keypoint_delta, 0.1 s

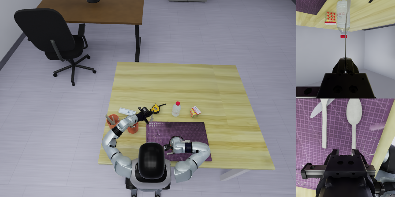R 187 1146 373, 2 100 8, 17 8 -98, 29. L 40 964 558, 79 31 52, -55 0 84, 1. Camera 1184, 1 82 57, 100 -1 0

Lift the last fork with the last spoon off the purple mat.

R499501494496504491497499482 L500500500502500496497500504
